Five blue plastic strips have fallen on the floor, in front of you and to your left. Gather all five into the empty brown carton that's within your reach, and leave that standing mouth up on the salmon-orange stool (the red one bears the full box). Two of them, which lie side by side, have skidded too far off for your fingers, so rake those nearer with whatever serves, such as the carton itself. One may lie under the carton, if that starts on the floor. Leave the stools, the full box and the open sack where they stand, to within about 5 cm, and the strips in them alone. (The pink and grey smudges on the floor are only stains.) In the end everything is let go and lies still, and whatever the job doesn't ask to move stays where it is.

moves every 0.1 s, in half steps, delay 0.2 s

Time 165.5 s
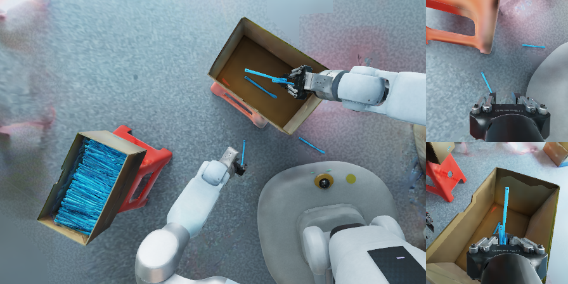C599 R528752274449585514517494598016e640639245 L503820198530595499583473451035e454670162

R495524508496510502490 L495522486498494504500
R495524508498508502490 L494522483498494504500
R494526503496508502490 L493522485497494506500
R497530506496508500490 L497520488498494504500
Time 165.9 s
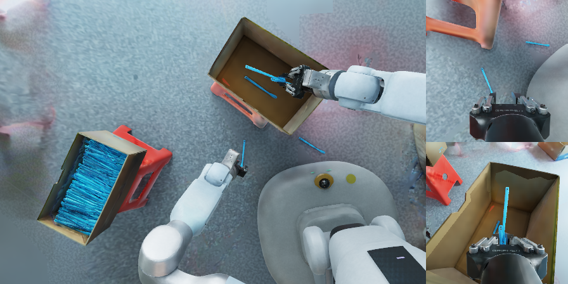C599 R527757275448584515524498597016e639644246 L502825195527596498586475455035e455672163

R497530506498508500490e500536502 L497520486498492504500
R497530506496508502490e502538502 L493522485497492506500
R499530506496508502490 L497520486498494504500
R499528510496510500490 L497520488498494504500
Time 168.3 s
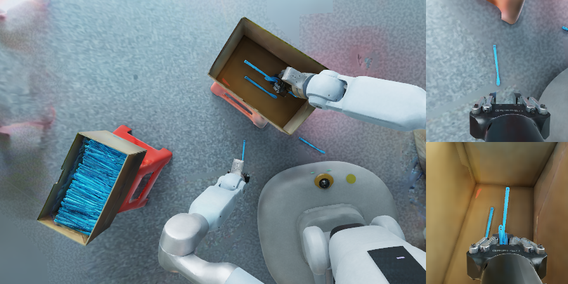C599 R524790278460590518544501590016e626671243 L500848182509600498598491480035e463690165

R502514504 L496518498502496504500
R502506504500502498490 L494518495500496504500
L496518498500496504500
L496516500502496504500e507518489
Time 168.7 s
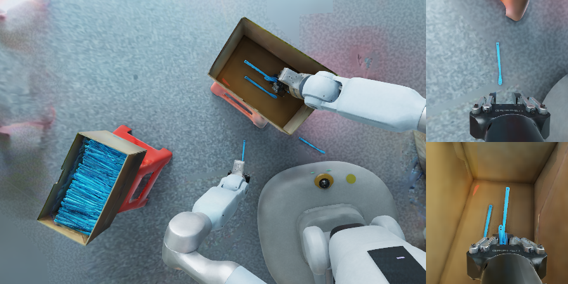C599 R524793279462590519544500590016e624673242 L500851181507600498598493483035e464693165

L496516498e505516488
R500502500 L496514496500496504500
L496512500
L500512500502498502500
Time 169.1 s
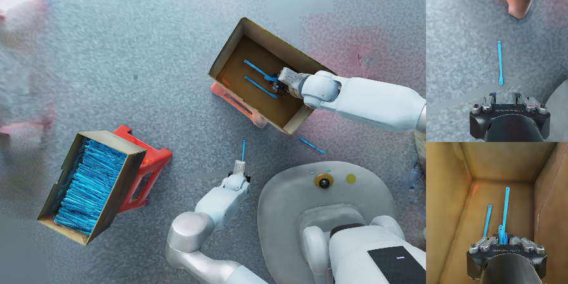C599 R524793279462591519545500589016e624673242 L500855180504600498599496485035e466696165

L494512499
L496510498500496502500
R500502500 L498510500
L498510500500498502500
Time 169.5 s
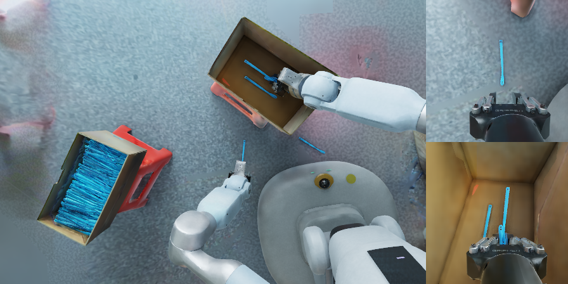C599 R524793279462591519545500589016e623673242 L500856180503600499599497486035e467698165

L496510500500496504500
R500500502 L496510500
R500500502 L498512498
R498502500 L496512498502498502500
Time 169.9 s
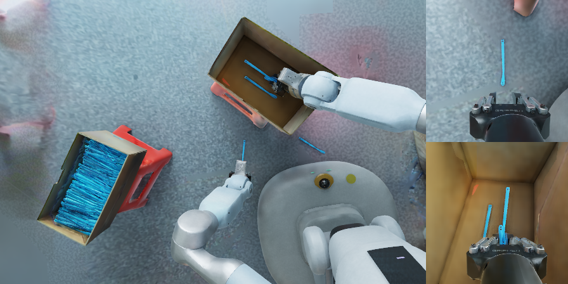C599 R524794279462591519545500589016e623673242 L500858180501600499599499488035e468699165

L498510500
L496506498
L496502502
hold
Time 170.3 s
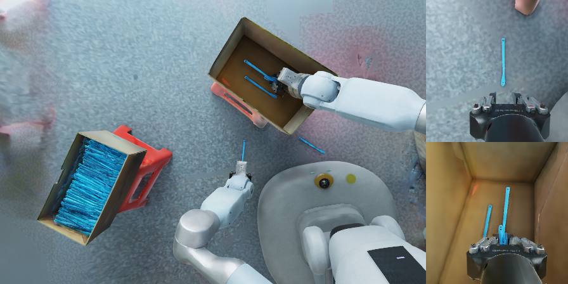C599 R524794279462591519545500589016e623673242 L500860180500600500599500489035e469701165

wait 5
L506516525500498502506
L511532549500498502506
L518536566
L507538557
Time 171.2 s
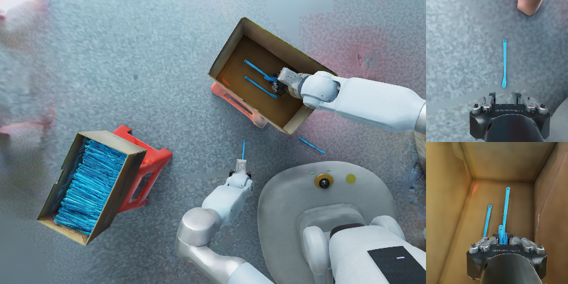C599 R524794279462591519545500589016e623673242 L502863185500600499600500490040e473704167

L502536546
L501528534e532528505
L496528522e526526496
L497530510
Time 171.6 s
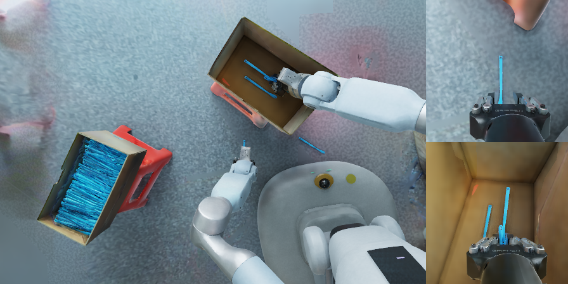C599 R524794279462591519545500589016e623673242 L504870194500600500599500490041e481710171

L499526506
L497520506
L497516506
L498514504
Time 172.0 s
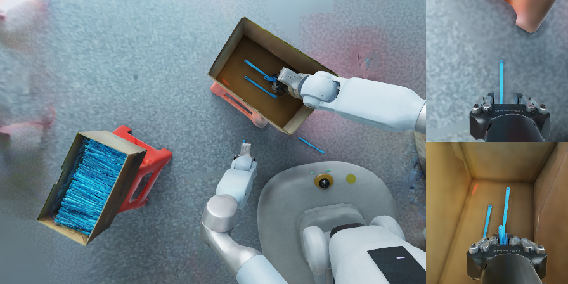C599 R524794279462591519545500589016e623673242 L504875196500600500600500490041e486715171

L500512504
L500510504
L498506502
L500504500
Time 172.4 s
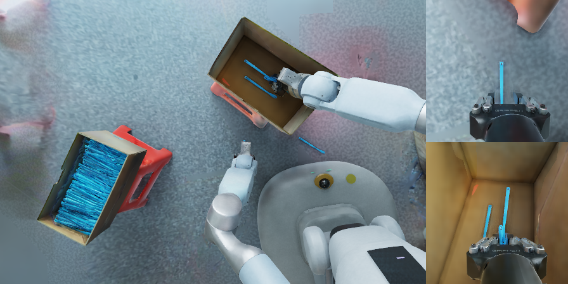C599 R524794279462591519545500589016e623673242 L504877197500600500600500490041e488717172

L500506500
L502506500
L500506500
L500504500
